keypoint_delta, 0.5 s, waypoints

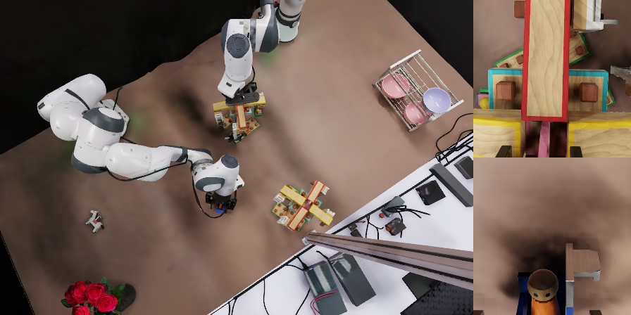R -89 1303 51, -16 86 -47, 96 4 -26, 68. L 7 1038 494, 1 100 0, -99 1 -17, 40. Camera 1329, 0 97 23, 100 0 0

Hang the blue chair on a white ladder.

R501503498500499495509493492 L501507496504500501495500499
